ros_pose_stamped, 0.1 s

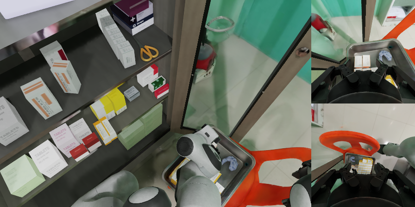R 335 -230 469, -1 1 -100, -100 1 1, 85. L 481 33 125, 56 -20 -81, -33 -95 1, 85. Camera 19 31 1164, 41 28 -87, 57 -82 0
right_pose: {position: {x: 0.3348, y: -0.2303, z: 0.4688}, orientation: {x: -0.705, y: 0.710, z: 0.006, w: 0.001}}
right_gripper: {position: 0.0850}
left_pose: {position: {x: 0.4814, y: 0.0333, z: 0.1251}, orientation: {x: 0.938, y: -0.156, z: 0.305, w: 0.056}}
left_gripper: {position: 0.0850}

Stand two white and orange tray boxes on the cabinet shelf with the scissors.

right_pose: {position: {x: 0.3347, y: -0.2304, z: 0.4689}, orientation: {x: -0.705, y: 0.709, z: 0.006, w: 0.001}}
left_pose: {position: {x: 0.4822, y: 0.0338, z: 0.1232}, orientation: {x: 0.937, y: -0.159, z: 0.306, w: 0.054}}
left_gripper: {position: 0.0843}
